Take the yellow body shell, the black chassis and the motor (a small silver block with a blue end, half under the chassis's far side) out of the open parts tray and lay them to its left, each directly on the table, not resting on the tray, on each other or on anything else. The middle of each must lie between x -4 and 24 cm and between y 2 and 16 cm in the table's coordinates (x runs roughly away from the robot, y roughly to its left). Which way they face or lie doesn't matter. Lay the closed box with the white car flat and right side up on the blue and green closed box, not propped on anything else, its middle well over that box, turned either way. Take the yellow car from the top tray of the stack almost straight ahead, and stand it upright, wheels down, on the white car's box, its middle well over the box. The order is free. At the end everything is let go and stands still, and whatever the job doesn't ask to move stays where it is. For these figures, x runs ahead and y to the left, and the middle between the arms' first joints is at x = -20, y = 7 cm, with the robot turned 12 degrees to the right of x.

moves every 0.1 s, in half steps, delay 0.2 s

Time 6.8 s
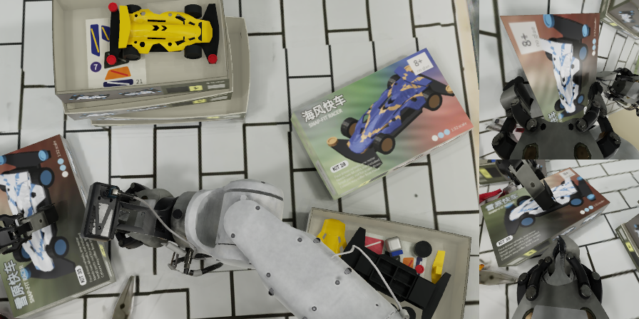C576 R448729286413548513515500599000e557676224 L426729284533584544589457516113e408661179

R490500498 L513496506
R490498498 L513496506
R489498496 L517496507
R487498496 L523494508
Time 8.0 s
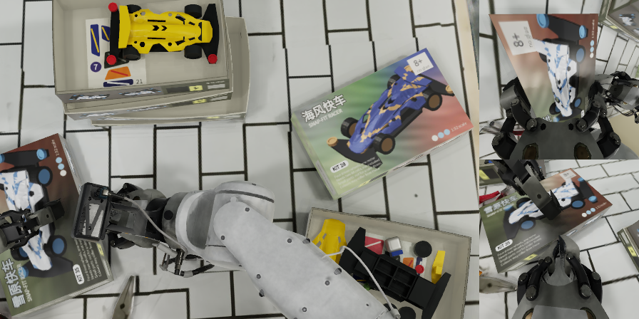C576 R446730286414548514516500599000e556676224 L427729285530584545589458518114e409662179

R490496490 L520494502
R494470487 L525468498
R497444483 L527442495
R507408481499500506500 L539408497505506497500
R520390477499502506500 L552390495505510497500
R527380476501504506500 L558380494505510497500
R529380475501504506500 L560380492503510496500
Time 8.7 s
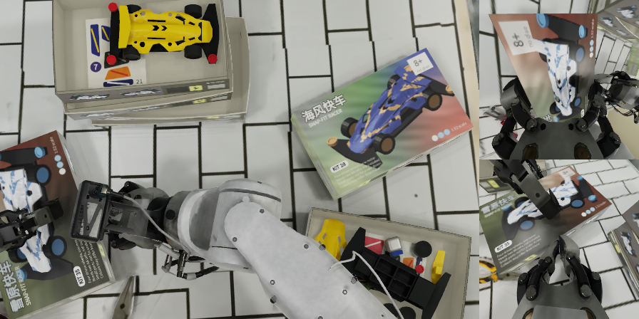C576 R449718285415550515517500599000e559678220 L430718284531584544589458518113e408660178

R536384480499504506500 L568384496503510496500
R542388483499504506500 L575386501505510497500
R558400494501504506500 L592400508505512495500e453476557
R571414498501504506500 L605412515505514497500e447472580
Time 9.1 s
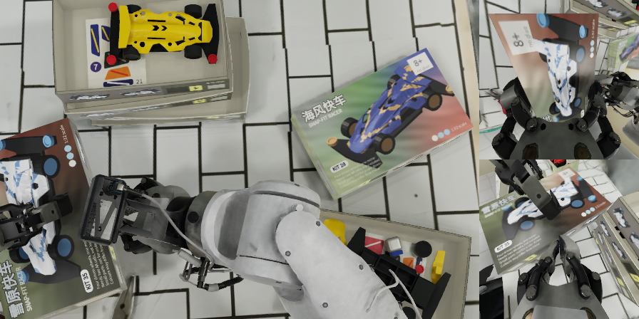C576 R458697283415550519521499598000e563680212 L439696282532585543590458516113e403658180

R569442502 L599440514502514498500
R560464505499502504500 L593458514503514496500
R556474504 L589468514503512496500
R533482498499500504500 L564476507503510496500e491490553
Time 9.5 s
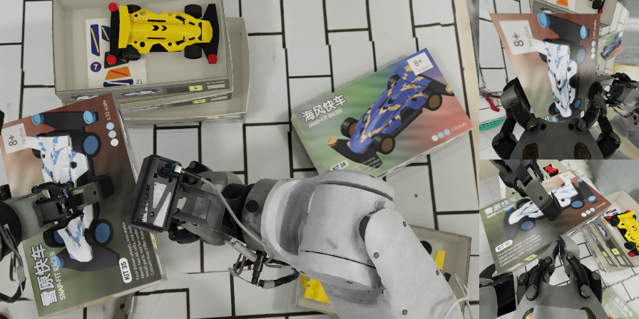C576 R474683285416548523526499597000e569680210 L454683286534584542590458511113e397654194

R532488502499500504500 L565482510501508496500e494490554
R544492504499500504500 L575490513498508498500
R555490510 L588488518501510496500
R533492500499500504500e538494503 L565488510501510496500
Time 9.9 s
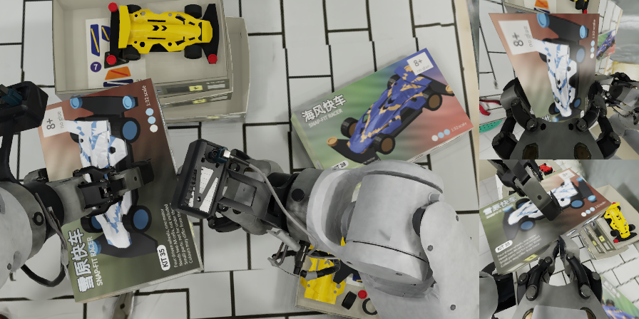C576 R485680288416549525528499596000e575680210 L466680290535584541590458509113e396654206

R532494502e540494503 L565490510501510496500
R544494506499498504500 L576492516501508496500
R555492512 L588490518501508496500e539506566
R532492504499500504500 L563490509501508496500e526502545
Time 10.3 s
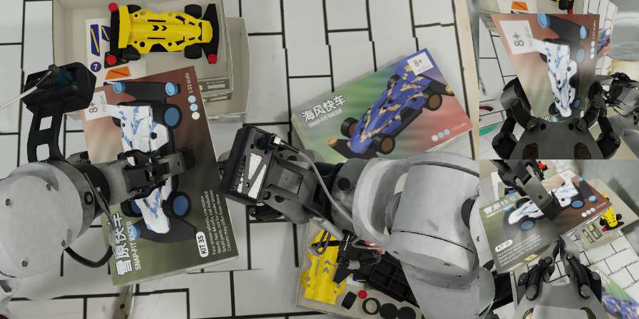C576 R496680292417549527531499595000e583679210 L477680294536584540591458506113e401656217

R532494506 L563490509501508496500
R543494508499500504500e548484503 L577492514501508496500
R556496514e559480502 L589490516501510496500
R532496504 L564488507499508496500
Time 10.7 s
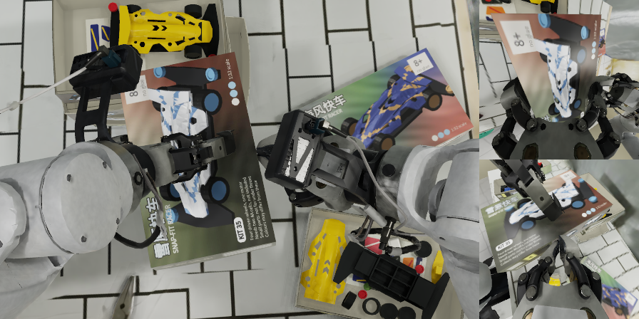C576 R507680295417548529533499595000e590677210 L488680298537584540591458504113e409658226

R533496506499500504500 L565488510499506496500
R543494508 L576490516501508496500
R555496512499500504500e553474499 L589490516501510496500
R532496506e544476502 L564490507501506496500
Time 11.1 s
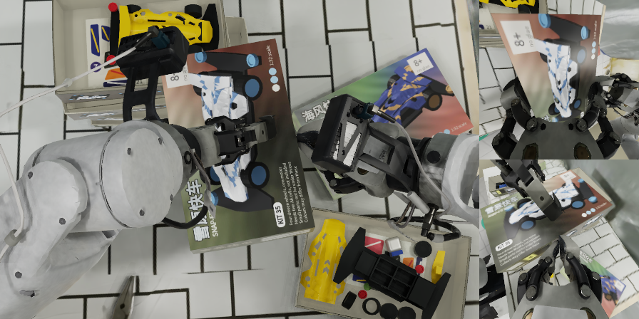C576 R518680299418549531534499594000e598674211 L499680302538584539591458502113e420661232

R532496506500500502500 L564490507501506496500
R543496510 L575490513501508496500
R554496514499500504500 L586490517500510498500
R532496506e537474498 L564490507500508498500
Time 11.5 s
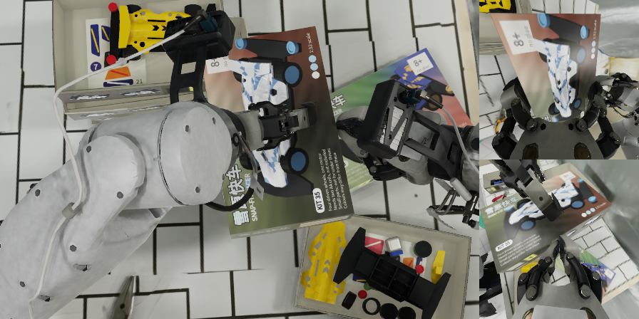C576 R529680303419549533536498593000e606670211 L510680306539584538591457500113e429661238

R532500506499500504500e539472497 L562494507501506496500
R543508508497500504500 L575500513501508496500
R552510513499502504500 L585502515500510498500
R530504505 L562496507498508498500
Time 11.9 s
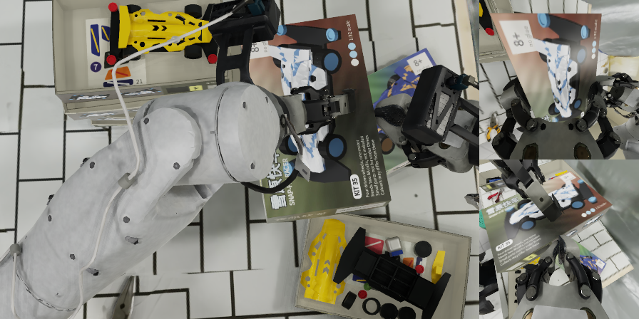C576 R540680307420549534539499592000e613665211 L521681310540584537590457498113e438660243

R528514505e529474499 L560506505499506496500
R539524509499500504500e532470502 L569516510501506496500
R549534511 L579522510499508496500
R526524505 L557510502498508498500
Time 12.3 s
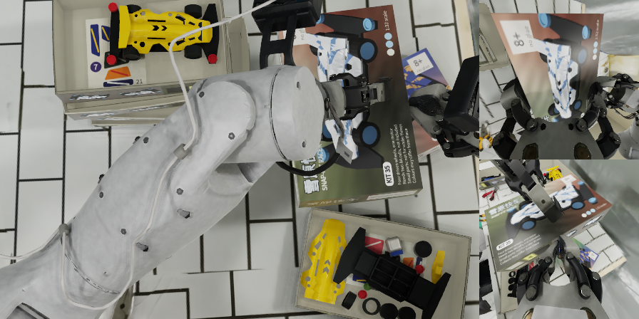C576 R551683310420547537541499591000e617661210 L532684315541584537590458495113e448658245

R519530505500500502500e512486502 L548518503500506498500
R523542508500502502500e511488504 L554534507501506496500
R530558505 L560548505497506495500
R512536500 L543528498499504496500
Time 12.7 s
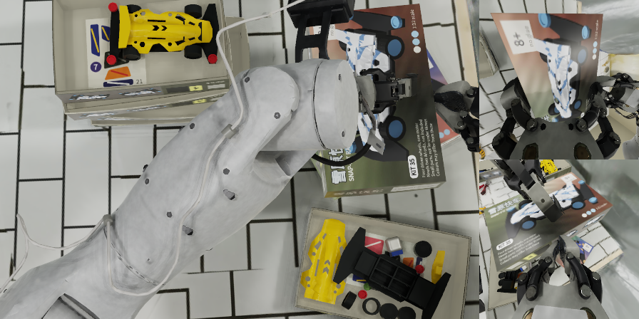C576 R559690313421548538543499590000e620659211 L541691318542584536591458493113e457658245

R506538503e505492507 L537530498498504498500
R509550506501500504500e512484514 L542542503501506496500
R516566503 L547554500499506496500
R506542499 L537532496497506495500
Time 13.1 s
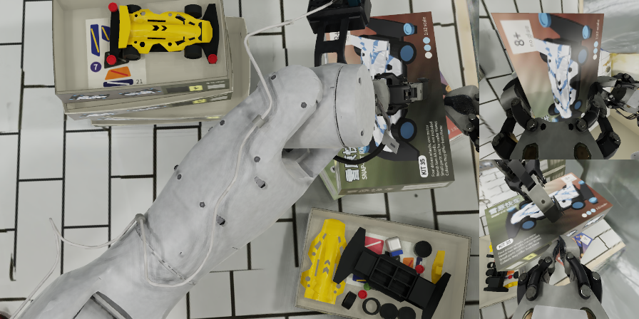C576 R565700315421548539544499590000e620658213 L547701321542584535590458492113e464657244

R502540498 L531530495498504498500
R504548503501500504500e496498520 L534538504
R500554500 L531542497499504496500
R492544497 L523532494499504496500
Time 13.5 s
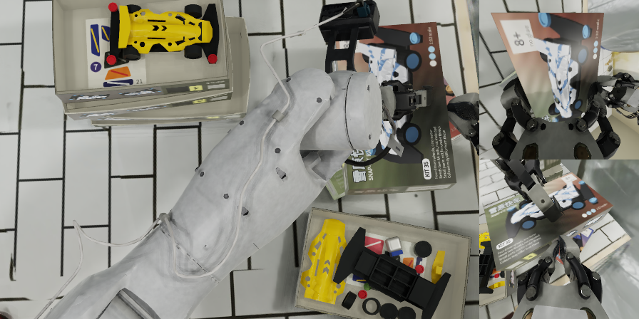C576 R569710317422548540544499590000e620657215 L551711322542584534590458490113e469656243

R498522498 L507512497
R507508497e516478515 L495500495e476504508
R516500501e523470516 L484494497e466508508
R526502501 L478494500
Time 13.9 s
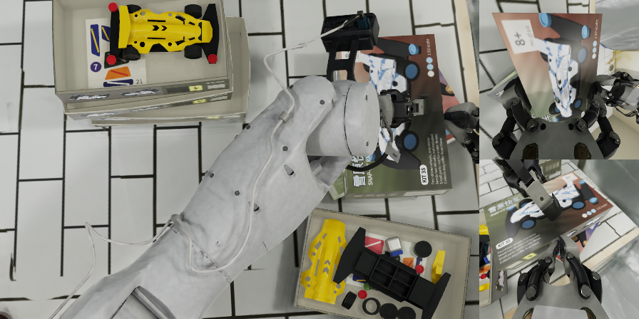C576 R571718316421547539545500590000e619658218 L552718321544584533590457490112e471655243

R524480502 L484468501
R520460502 L488446498
R522432500e542446493 L487426506506510501500
R527418497e550430491 L480420509509518504514
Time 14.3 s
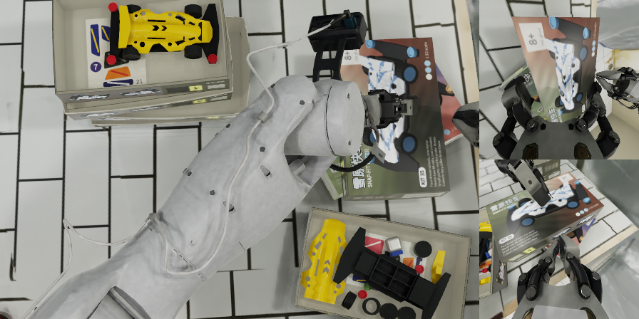C576 R574716316421547539544500590000e623652219 L548715321544584532590457490110e464657244

R518436481496500487514 L471430515513528506500
R500456465493500481509 L471440517515534509496
R483488446488498476515 L464448518514534511491
R478510441485500471509 L467448516517534509494
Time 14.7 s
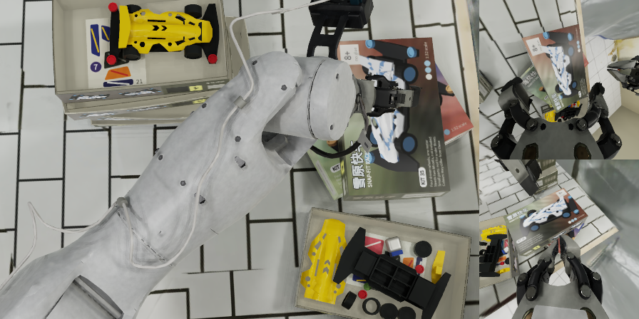C576 R578702315423551539545499589006e632641216 L543702322546583530588461473117e457654248

R469520436485500471517 L464452518517534509500
R467520433485500471512 L465454516514534511500
R467520433485500471518 L460458517514534511500
R465520433485500471512 L458462519515534509500
